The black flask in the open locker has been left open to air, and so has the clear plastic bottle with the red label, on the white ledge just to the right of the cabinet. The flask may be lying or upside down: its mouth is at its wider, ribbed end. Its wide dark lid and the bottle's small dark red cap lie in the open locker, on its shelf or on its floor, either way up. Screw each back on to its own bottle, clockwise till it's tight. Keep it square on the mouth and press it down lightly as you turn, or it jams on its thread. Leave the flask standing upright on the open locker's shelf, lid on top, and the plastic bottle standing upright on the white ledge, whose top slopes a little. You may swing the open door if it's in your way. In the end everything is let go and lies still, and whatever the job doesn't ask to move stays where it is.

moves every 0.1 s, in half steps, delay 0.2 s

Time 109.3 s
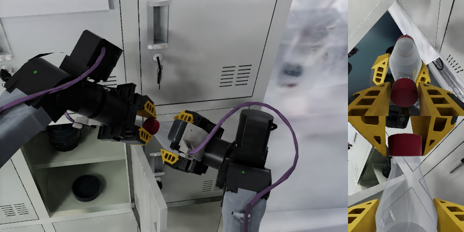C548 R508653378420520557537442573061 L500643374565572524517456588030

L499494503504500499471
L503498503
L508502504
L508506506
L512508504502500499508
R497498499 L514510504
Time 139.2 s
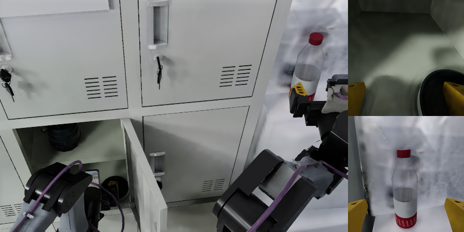C548 R594646411503489599600491496092 L452770422495538592600495508093

L492486509485486501500
L493488511487486498500
L489490512491486497491
L488492515491486497491
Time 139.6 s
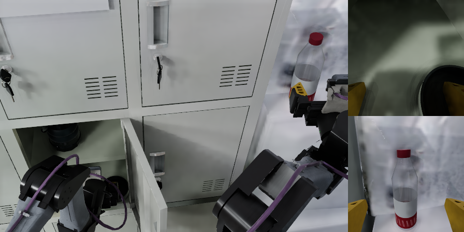C548 R594646411503489599600491496092 L452771422492550586600499510093

L478490516496484499476
L463488516500480500481
L449486517503478503478
L435486515505474503487
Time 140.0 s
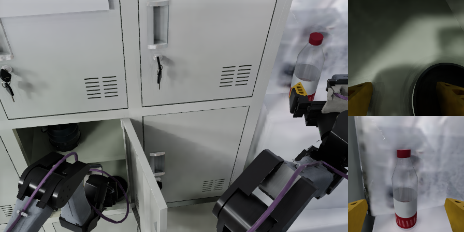C548 R594646411503489599600491496092 L453773422493557582599497511071

L423486515506472504485
L418484514506470506491
L415484511507470508488
L416484509509470508492
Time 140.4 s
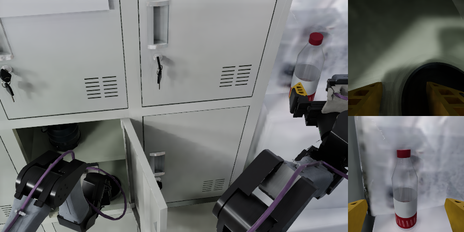C548 R594646411503489599600491496092 L450773423490558581599496515048

L416484507509470508489
L415482505509468510493
L427476503514470510495
L441470500516472510500
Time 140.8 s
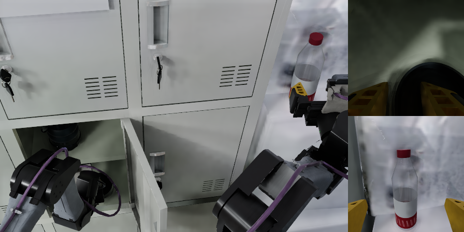C548 R594646411503489599600491496092 L444773424486558580598496520034

L454462501520476510500
L463452502524478509500
L469444502528480510500
L478436503535482510500
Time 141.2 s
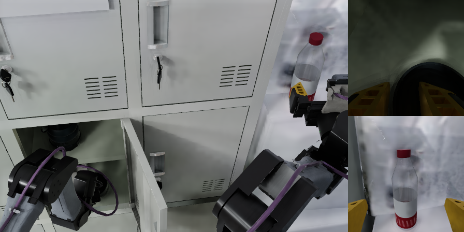C548 R594646411503489599600491496092 L441772424482557580597498524032

L484428503542482511500
L491420505546484512500
L494424513542486507500
L492430521539486504500
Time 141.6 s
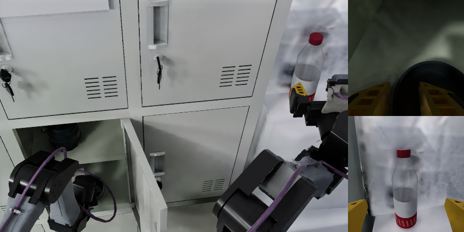C548 R594646411503489599600491496092 L438772420477554581596502527032

L492432526535486499500
L490434528535486499500
L490434528535486497500
L490434528535486497500
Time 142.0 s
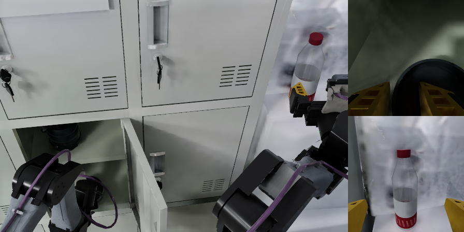C548 R594646411503489599600491496092 L439771418475551582596504527031

L492436528535488497500
L495438529534490495500
L501440529532492494500
L506442530528496491500
